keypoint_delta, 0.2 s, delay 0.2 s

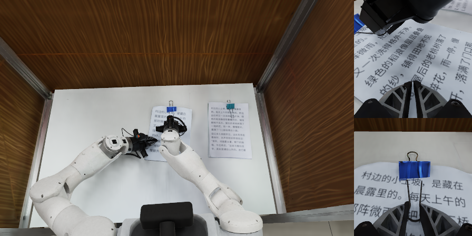R -35 1206 498, -1 67 74, 100 0 2, 13. L -119 1217 398, 73 61 31, 39 0 -92, 3. Camera 1227, -1 92 40, 100 1 0

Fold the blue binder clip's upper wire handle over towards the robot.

R500505507501501499501501499 L499502499497501504500501495
